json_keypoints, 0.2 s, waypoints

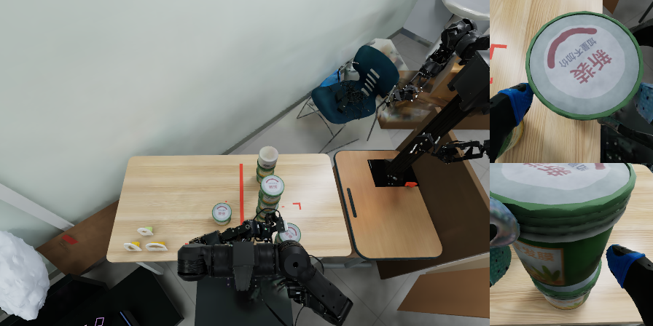R 121 -208 152, 96 -2 -28, -2 -100 -1, 82. L 149 -183 200, 5 -77 -64, -100 -7 1, 89. Camera -153 18 1322, 51 -3 -86, -3 -100 2
{"right": {"points": [5.9, -206.6, 185.7, 122.0, -157.2, 152.4, 120.2, -259.6, 151.8]}, "left": {"points": [143.2, -91.1, 277.3, 94.7, -186.7, 200.6, 203.5, -179.2, 200.0]}}

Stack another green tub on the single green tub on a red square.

{"right": {"points": [8.2, -207.7, 188.7, 125.1, -169.7, 157.9, 123.1, -250.9, 157.6]}, "left": {"points": [143.7, -90.6, 279.6, 107.3, -185.7, 202.9, 193.2, -180.1, 203.5]}}
